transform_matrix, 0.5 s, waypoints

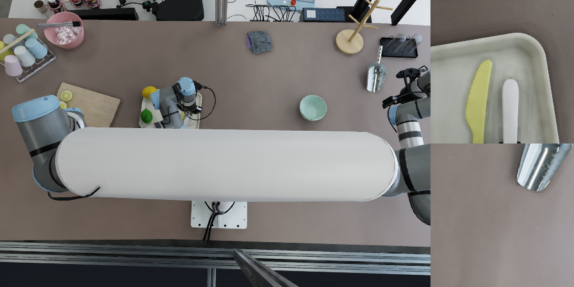R 411 -787 193, 2 6 -100, 20 -98 -6, 87. L 430 155 26, 0 0 -100, -24 -97 0, 13. Camera -163 19 1561, 27 0 -96, 1 -100 0
right matrix: 0.981 0.195 0.018 0.411 0.194 -0.979 0.060 -0.787 0.030 -0.056 -0.998 0.193; gripper: 0.087
left matrix: 0.971 -0.238 -0.004 0.430 -0.238 -0.971 -0.001 0.155 -0.003 0.002 -1.000 0.026; gripper: 0.013

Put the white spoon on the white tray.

left matrix: 0.971 -0.239 -0.003 0.429 -0.239 -0.971 -0.002 0.153 -0.003 0.003 -1.000 0.023; gripper: 0.000
